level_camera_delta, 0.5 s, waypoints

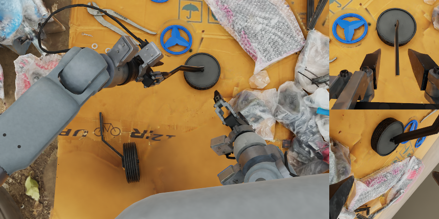R 163 1032 293, -16 60 78, -65 -66 37, 101. L 0 1017 378, 55 77 30, 57 -9 -82, 35. Camera 1170, 0 97 26, 100 0 0

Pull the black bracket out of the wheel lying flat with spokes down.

R499501499509465455500 L543541519497520498499
